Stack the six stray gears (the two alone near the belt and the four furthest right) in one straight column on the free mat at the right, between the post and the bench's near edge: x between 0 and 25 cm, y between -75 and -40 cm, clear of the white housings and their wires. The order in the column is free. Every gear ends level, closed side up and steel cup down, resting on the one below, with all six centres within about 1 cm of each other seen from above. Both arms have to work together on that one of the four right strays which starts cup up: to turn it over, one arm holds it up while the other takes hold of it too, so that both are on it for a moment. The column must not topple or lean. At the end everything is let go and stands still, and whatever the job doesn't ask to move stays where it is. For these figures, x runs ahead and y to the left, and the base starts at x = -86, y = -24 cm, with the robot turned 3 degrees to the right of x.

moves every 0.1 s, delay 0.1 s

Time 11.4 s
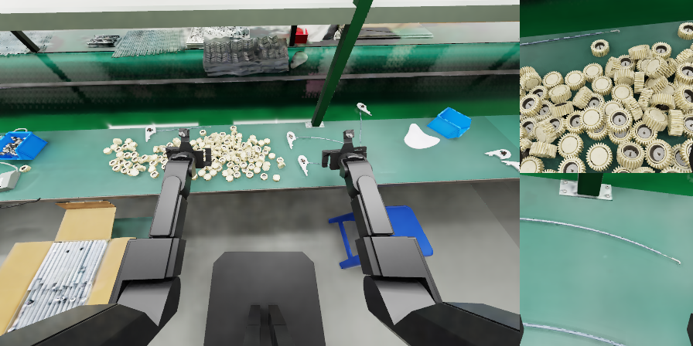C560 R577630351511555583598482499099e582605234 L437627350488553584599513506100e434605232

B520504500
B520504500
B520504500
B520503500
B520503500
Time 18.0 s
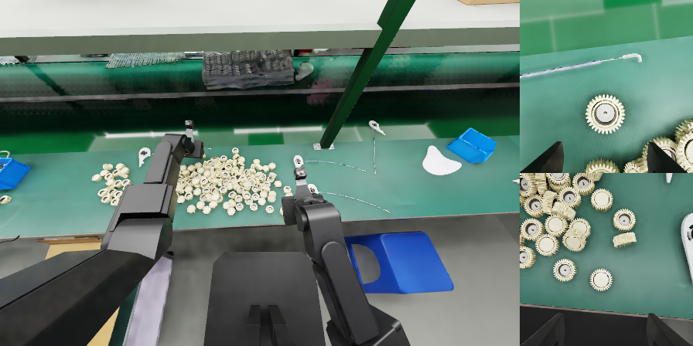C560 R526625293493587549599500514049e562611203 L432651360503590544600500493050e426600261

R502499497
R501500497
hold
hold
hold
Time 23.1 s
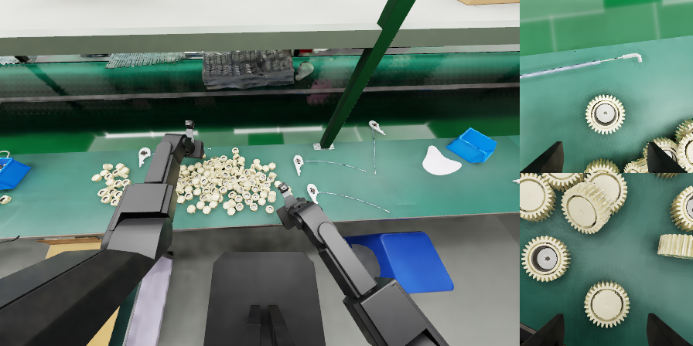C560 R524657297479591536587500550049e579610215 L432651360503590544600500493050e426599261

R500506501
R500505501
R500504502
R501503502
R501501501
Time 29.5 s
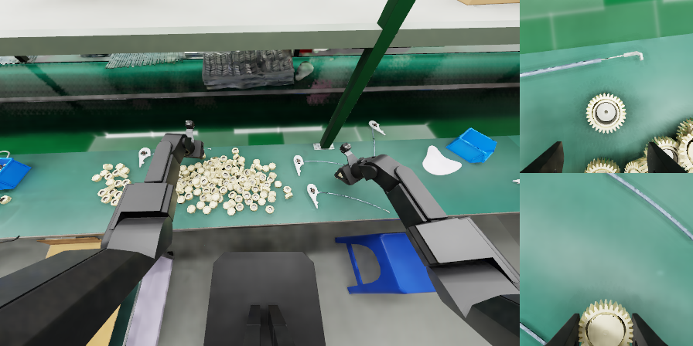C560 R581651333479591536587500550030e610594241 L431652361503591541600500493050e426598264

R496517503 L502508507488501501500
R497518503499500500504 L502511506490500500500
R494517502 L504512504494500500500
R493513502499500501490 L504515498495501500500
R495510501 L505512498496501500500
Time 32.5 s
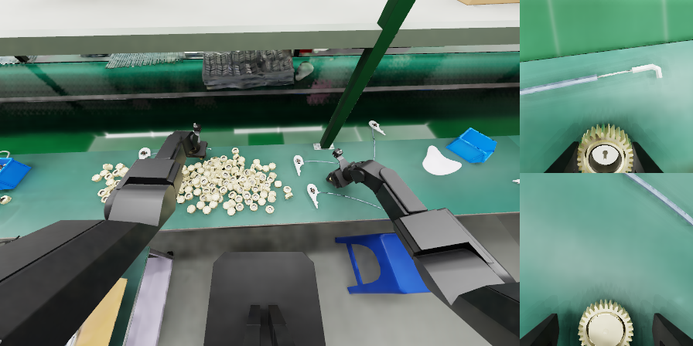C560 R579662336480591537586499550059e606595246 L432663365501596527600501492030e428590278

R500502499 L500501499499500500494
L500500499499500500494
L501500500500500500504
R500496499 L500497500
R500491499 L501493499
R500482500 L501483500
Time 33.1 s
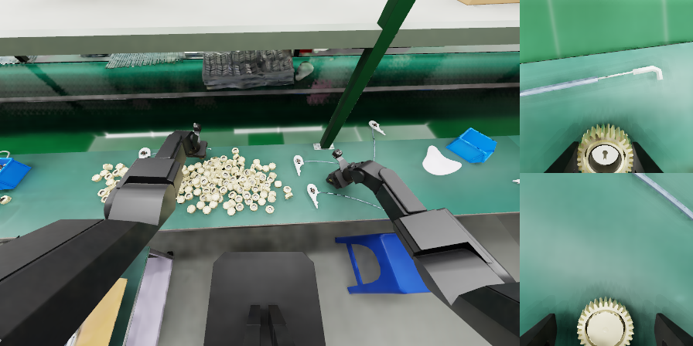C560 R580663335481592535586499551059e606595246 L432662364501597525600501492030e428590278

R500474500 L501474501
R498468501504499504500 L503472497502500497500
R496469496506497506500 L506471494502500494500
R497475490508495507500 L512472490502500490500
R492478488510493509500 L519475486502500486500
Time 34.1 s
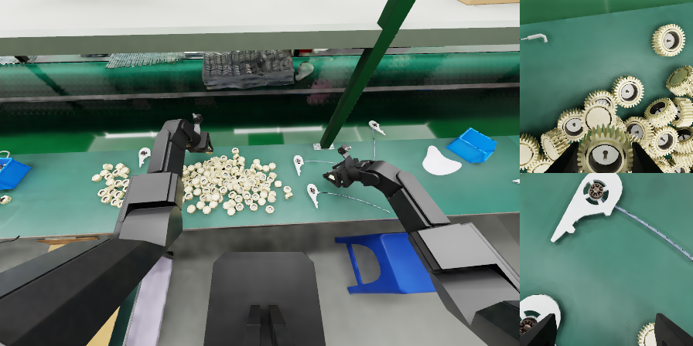C560 R567644333450572548575509565059e611594237 L449642356533592523594469487031e432599266

R496490490505495507500 L515491485500500489500e499508484
R497491490505496506500 L519491484500500488500e497507484
R492487490509494510500 L521488480499502487500
R497493489506495506500 L511491483501501492500
R499495489505496505500 L514492483500500490500
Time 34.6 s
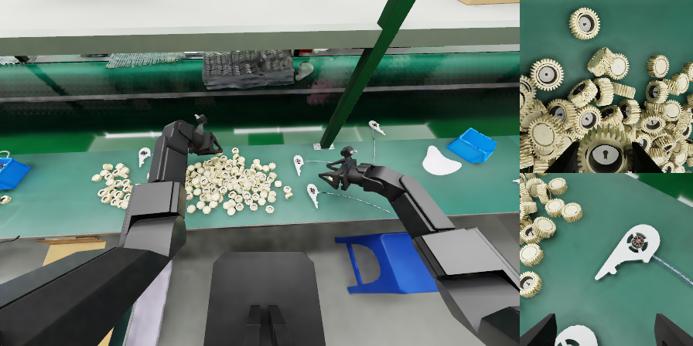C560 R559638330434556550566511574059e612594235 L460636349552583521585450486031e433602261

R494490489508494509500 L523487481499501484500e496506483
R498496489505496506500 L518490485500500488500e489503485
R498497489504496506500 L514495481500502493500
R494494487507494509500 L515489479500501488500
R498498490504496505500 L514491483500501490500e491503485
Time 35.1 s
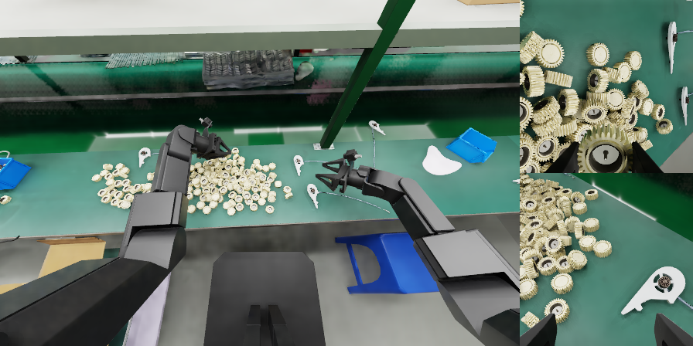C560 R553631327420535549555509583059e612594234 L472630342571568518570431484031e434605255

R496499490504496506500 L518490484499500488500e490502486
R490493488508493510500 L520489478499503489500
R495497491504496507500 L513492481500501491500
R493496492504495507500 L517491482500501489500e494503485
R488491490508493510500 L525485481499502484500e494502486
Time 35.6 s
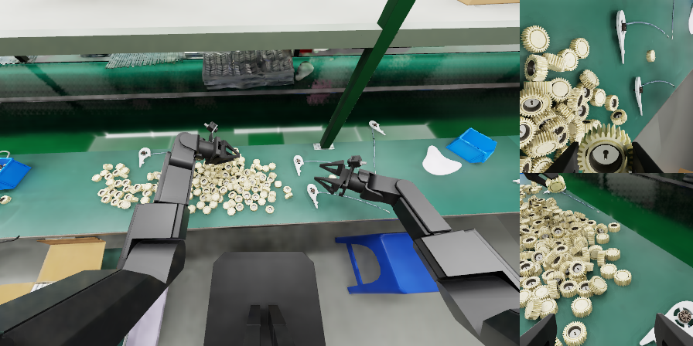C560 R550627322412517544546506589059e612594235 L483624337586549516551415485031e434606250

R489495494505495507500 L516494480499503492500
R488491496506495507500 L514494480499501490500
R486487494509493510500 L521488479499502486500e497503485
R489491495505495508500 L519489483499501488500e490500489
R488493496505495507500 L519493480500503492500
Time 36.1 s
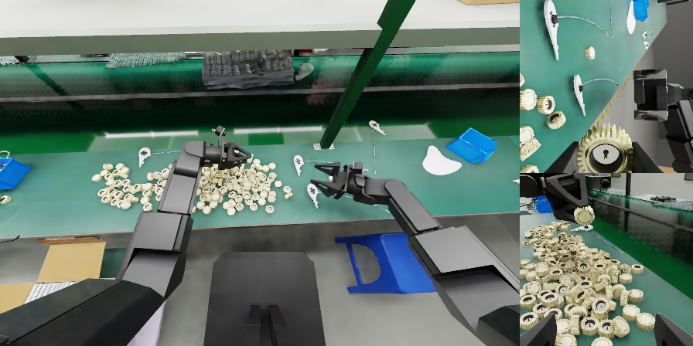C560 R543623319407499536536501593059e611594238 L496618330595529512531406485030e434608246

R487489493509493510500 L517490478499502488500
R489492495506495507500 L516492480499502489500e496502488
R488492496506495507500 L521489481499501487500e497501490
R488489494508494510500 L521489479500503488500
R488492496506494507500 L515493481499502490500
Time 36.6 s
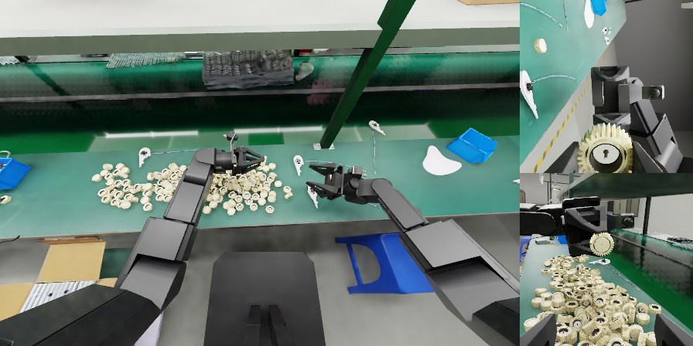C560 R537618315405478523525493596059e609594242 L504612323599510510511402484030e435609243

R487492497505495506500 L516494482498502490500
R488492497505496506500 L517490484499502490500e501501493
R487492498505496506500 L515493485499501491500e497500494
R491495499503498503500 L508500486499502496500
R493497501502499501500 L500502491
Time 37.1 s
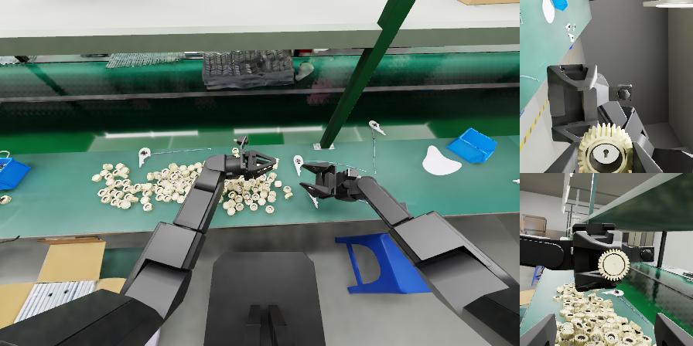C560 R531614313407467514519487597059e606595246 L513608318600495507496401485030e437610241

R494495500502499502500 L500501492499500498500
R491495500 L501500492
R492494501502499502500 L501500492499501497500e491498497
R493493500 L501500492e490498498
R493494501 L499504493
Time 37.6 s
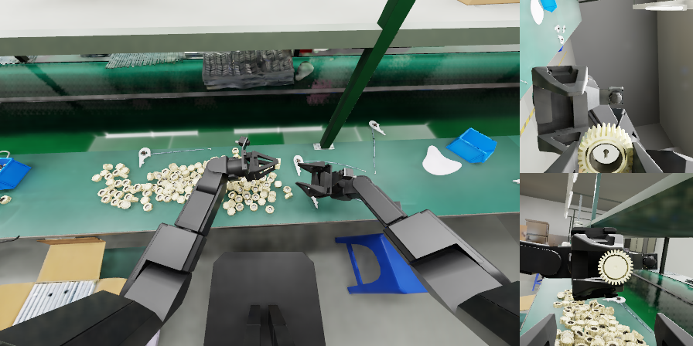C560 R528613313407465512518486597059e604596247 L515607316599491506491401486030e437610241

R492494501 L494502497
R494495501 L495501497
R497494501 L495502497
R500495501 L497502497
R500494501 L499501497
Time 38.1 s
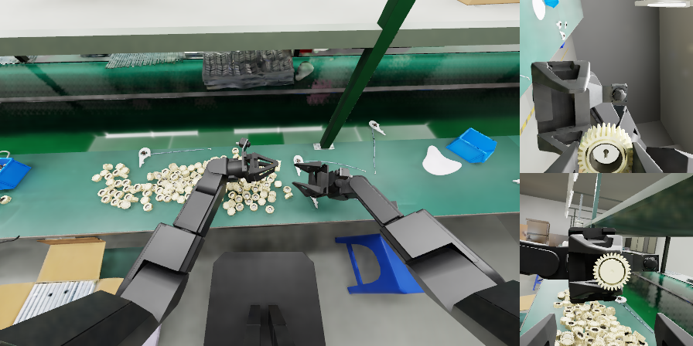C560 R526614313407466513518486597059e603597248 L514608316599492506493401486030e436609241

R500495501 L499500498e495499499
R500494501 Le495498500
R500495501
R500496500 L501497500
R500498500 L502497500
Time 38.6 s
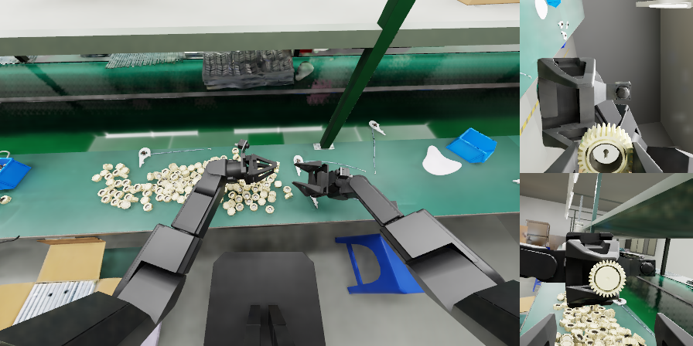C560 R526613313407465512518486597059e603597248 L513609316599492506493401487030e434609241

L502498500
hold
hold
hold
R499498501
R497497501
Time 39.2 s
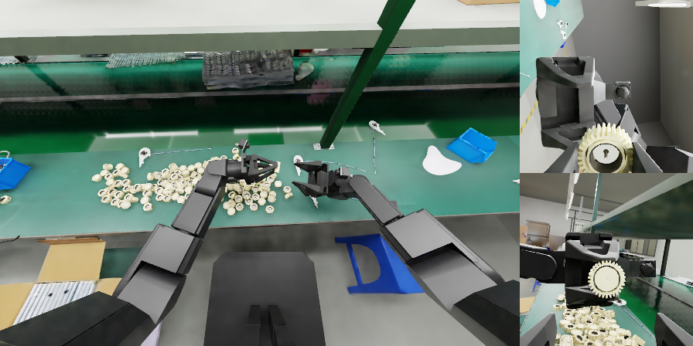C560 R526612313407465512518486597059e603597248 L513608315599492506493401486030e434609241

R491496501
R486494502
R489494502
R491494502500500502500
R492496502
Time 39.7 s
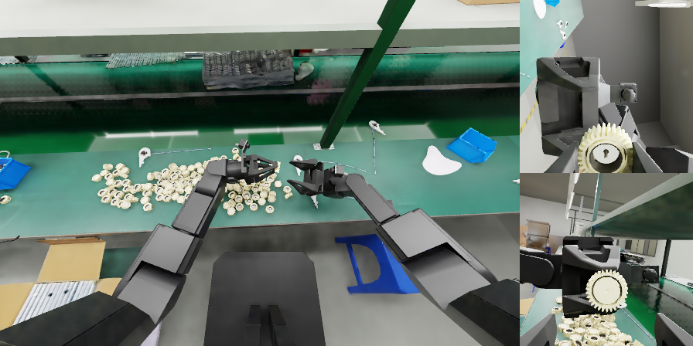C560 R522611314407465512518486597059e601598248 L513608315599492506493401486030e434609241

R490496501
R491496500
R493497501
R493497501
R492496501
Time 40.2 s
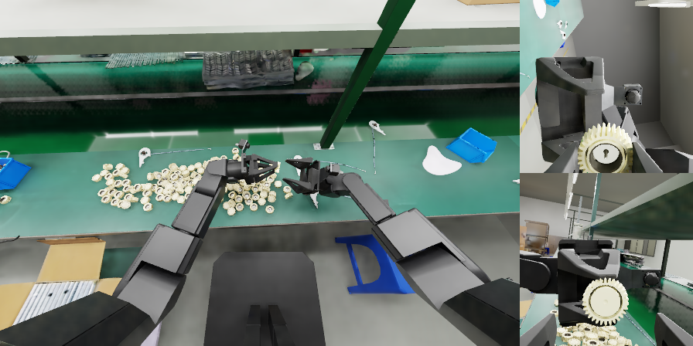C560 R518610315407465513519486597059e599599249 L514608315599492506493401486030e434609241

R494496501
R496497501
R498498501
R498498501
R498498501
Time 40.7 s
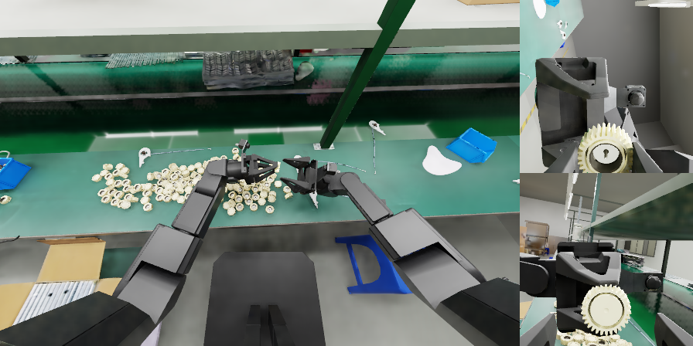C560 R517609315407464513519486597059e598600249 L514608315599492506493401486030e434609241

R499498501
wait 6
R497499500
R494498501
R493497501
R493496501
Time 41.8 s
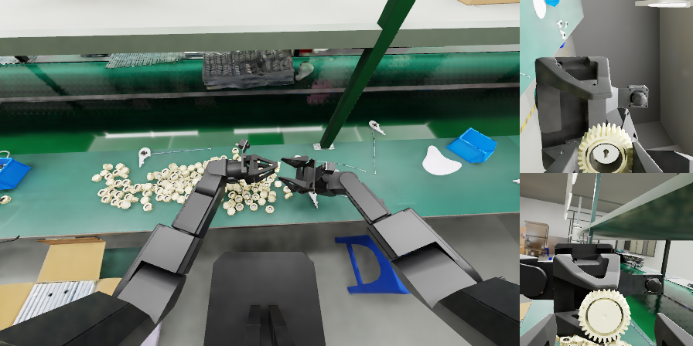C560 R515608315408464513519486597059e597600249 L514608315599492506493401486030e434609241

R494497501
R495497500
R497498500501501500464
R500499500501501500464
R500501499500500500478
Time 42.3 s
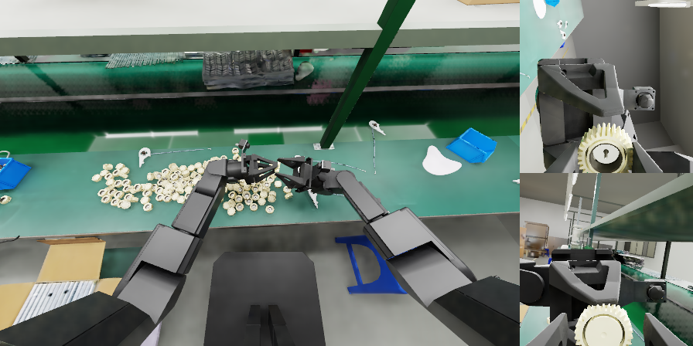C560 R512607316408464513519486597030e595601249 L513608316599492507493401486030e434609241

R501502499500500500494
R500503499500500499494
R500503499499500499494
R501502499499500500504
R501502499500500500490
R500502499
R501502499499500499504
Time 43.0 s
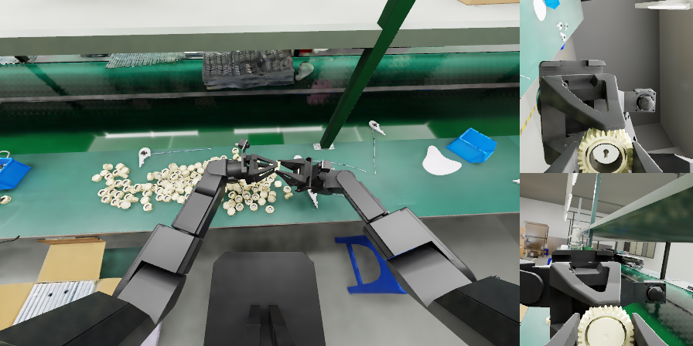C560 R512607316408464513519486597030e595601249 L513608316599492507493401486030e435609241

R501502499
hold
R500500500500500500490
L499500500500500500531
R500500500500500500504 L500500500500500500531
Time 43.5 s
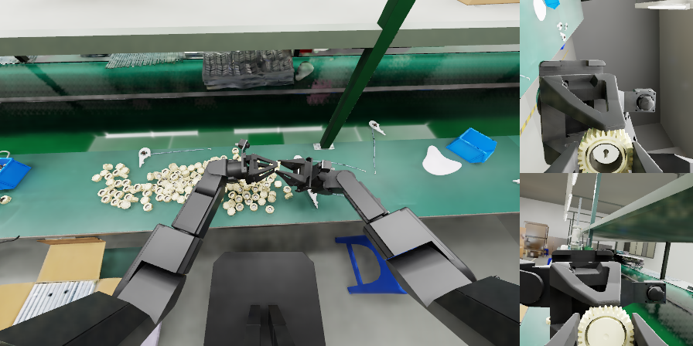C560 R512607316408464513519486597030e595601249 L514608316599492507493401486040e435609241

L500500501500499500521
hold
R500500500500500500490
hold
R500500500500500500504
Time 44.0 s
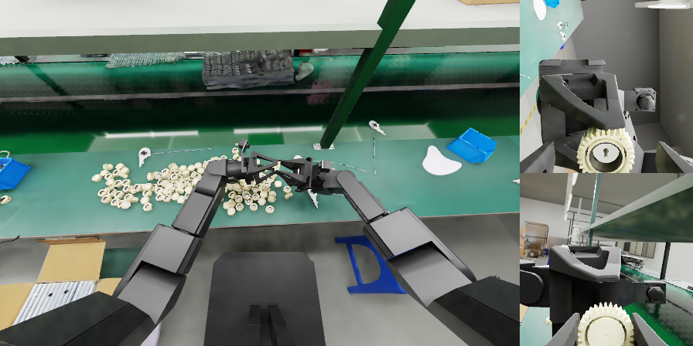C560 R512607316408464513519486597030e595601249 L514608316599492507493401486060e434609241

R504500499 L496500501
R507499499 L492500502
R514500498500500499490 L485501504
R522500497 L477503507500499502500
R529503498498501494504 L472507513500497507491
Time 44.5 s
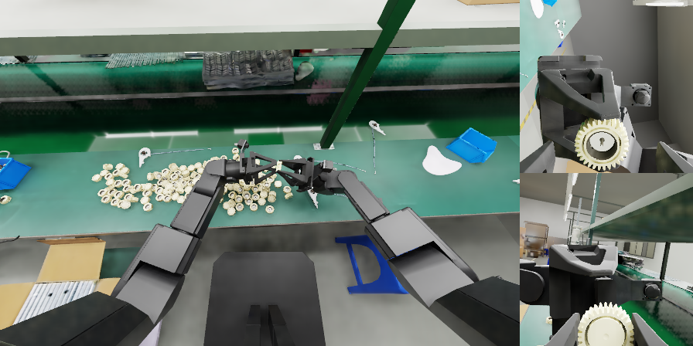C560 R516607316407465512519485597030e598599249 L511608315599492506493401486060e432608241

R531506499496502491500 L472509518500495510491e475490509
R531509501495503488500 L477508523501494514495e477489512
R530512504494504485490 L482510522502495519500
R529511506494504485490 L489506520502495517500
R530511506494504484504 L490504519503496517500
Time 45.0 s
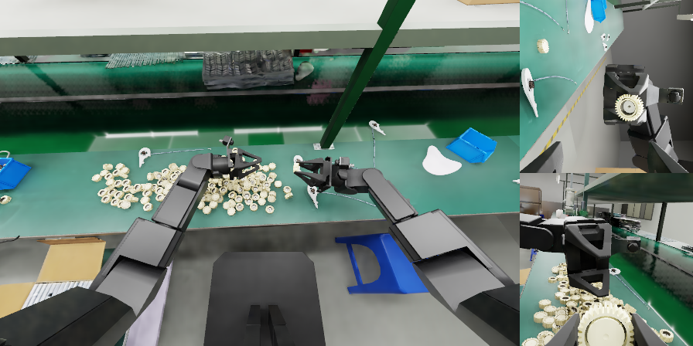C560 R530613318403489520521491597030e607595246 L500616324597517516519402489050e423605245

R530512506494503484500 L488505520503495518500
R530511505494503484500 L487504521503495518500
R529511507494504484490 L489503520503496517500
R530510509494504484490 L489504521503496518500
R530511509494504484504 L489504520503496518500
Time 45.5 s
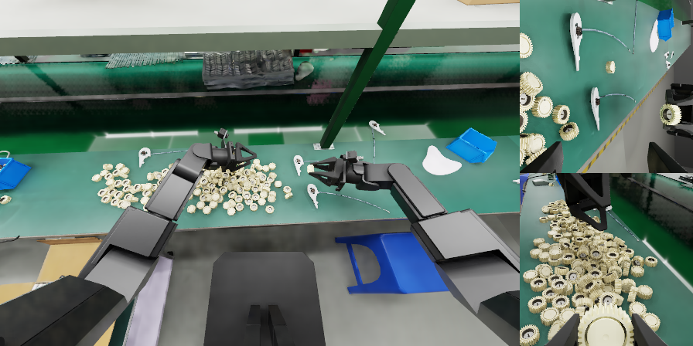C560 R543621321406521525525496597030e614590244 L493623334584548526551415493050e420601251

R531510511494504484500 L489504520503496517500
R531507512495504484500 L488505520503495517500
R532509514495504483490 L488505521502495518500
R532511512494504484490 L489506521502496518500
R531510512494504484504 L489505522502496518500
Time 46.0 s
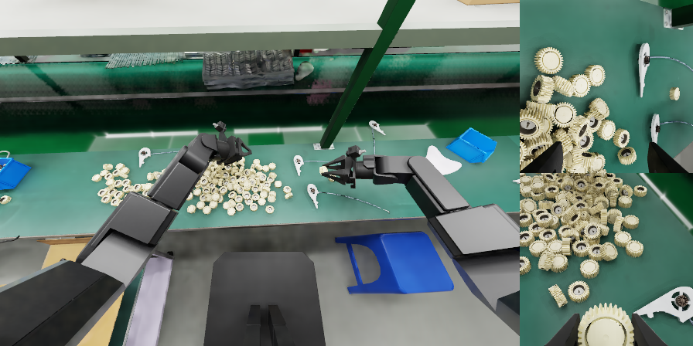C560 R557627325418551527530498595030e619585246 L487629343561571534576436497050e419597260

R531512511493504483500 L487509522501495518500
R531513510493504483500 L488512521501494518500e511493521
R531512511494505484490 L487513521500494518500e513493521
R531512510493504484490 L494512519499495516500
R530512510493504484504 L493512521500495518500
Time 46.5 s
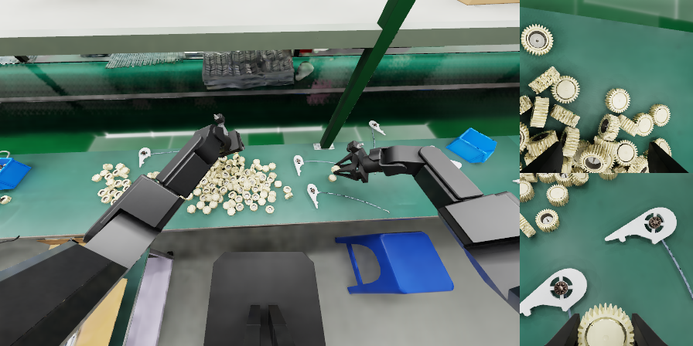C560 R571635329440577523536500593030e622580250 L478634353530586541593464506050e423593270

R530511512494504484500 L490512521500495518500
R525513509494504486500 L490513520500495517500
R521516509495504488490 L489514520500494518500
R512516507497502493490 L491516518499495514500
R506515505498501496504 L495515515499497509500
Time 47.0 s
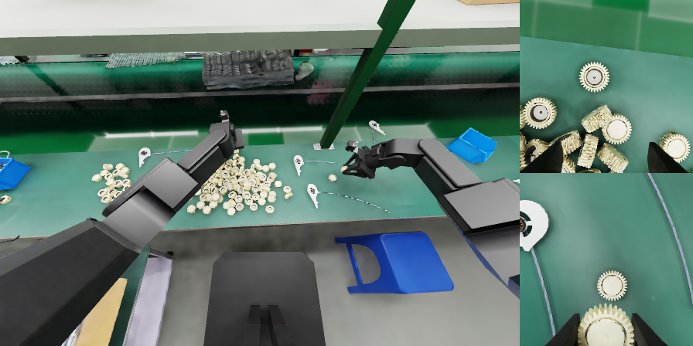C560 R584642333462590519541499591030e622577255 L473641362500591542598492516050e430589280

R498512504 L493513512500498507500
R495508503 L494511509500499505500
R497504504500500500490 L497509507500499503500
R499503504 L500506507
R498502504500500500504 L501505506
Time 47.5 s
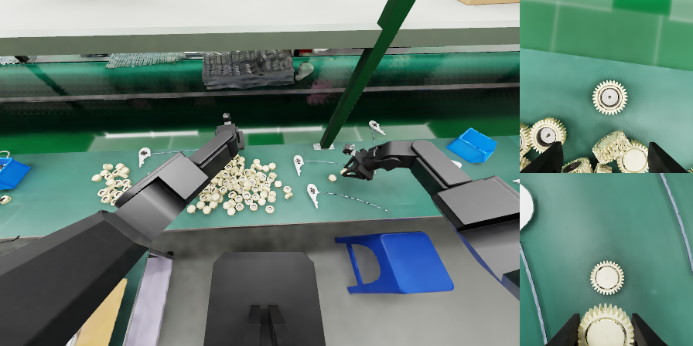C560 R584646333463591518542499591030e620578257 L471647365493590542598499518050e435588283

R497503503 L500503507
R497502503 L499503507
R497500502500500500490 L499504507
R498499503 L500502506
R497499503500500500504 L500499505
